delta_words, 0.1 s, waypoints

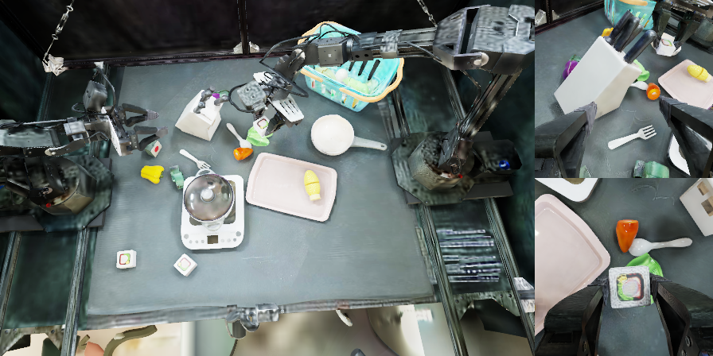R -16 706 413, -41 88 -25, -55 -2 83, 38. L -264 664 398, 84 34 42, 52 -31 -79, 62. Camera 808, -1 93 36, 100 1 0

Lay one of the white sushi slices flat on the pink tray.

R right 5 down 15 near 54 tipnear 2 ccw 10 tipright 1 close 14 L right 0 tipaway 0
